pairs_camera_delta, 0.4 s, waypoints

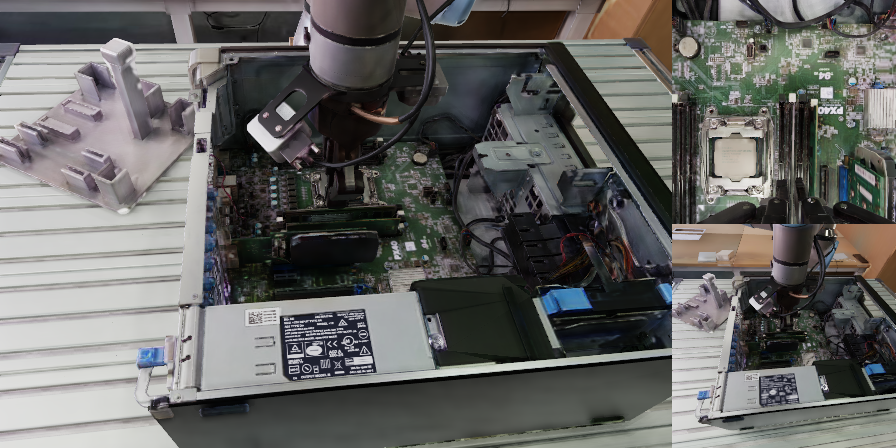R 0 -32 571, -8 63 77, 13 78 -62, 8. Camera 499, 7 -63 -78

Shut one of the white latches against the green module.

position x=-77 y=+3 z=-14 rotation rx=-1.4 ry=-7.7 rz=+6.2 grip=-8
